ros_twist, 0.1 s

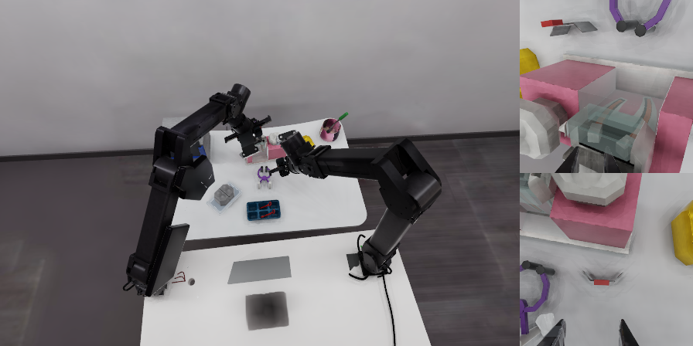R 340 -114 102, 52 15 -84, 26 -96 -1, 34. L 442 -22 108, 3 -45 -89, -7 89 -46, 14. Camera -115 12 931, 46 -3 -89, -10 -100 -2

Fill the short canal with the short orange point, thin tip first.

right_twist: {linear: {x: 0.001, y: 0.004, z: -0.007}, angular: {x: -0.03, y: 0.05, z: 0.07}}
right_gripper: {position: 0.035}
left_twist: {linear: {x: -0.013, y: 0.052, z: 0.129}, angular: {x: -0.01, y: 0.10, z: 0.06}}
left_gripper: {position: 0.014}
